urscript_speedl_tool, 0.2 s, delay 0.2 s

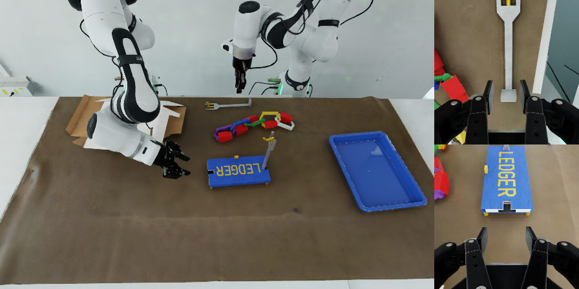R -89 787 462, 70 71 6, 9 -1 -100, 56. L 111 763 843, -1 100 -3, -8 3 100, 36. Camera 876, 2 82 58, 100 -2 0

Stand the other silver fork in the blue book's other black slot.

speedl(in_tool([0.000, 0.000, 0.000, 0.00, 0.00, 0.00]), a=5) # right
rq_move(92) # right
speedl(in_tool([0.035, -0.004, 0.009, -0.01, 0.01, 0.00]), a=5) # left
rq_move(150) # left
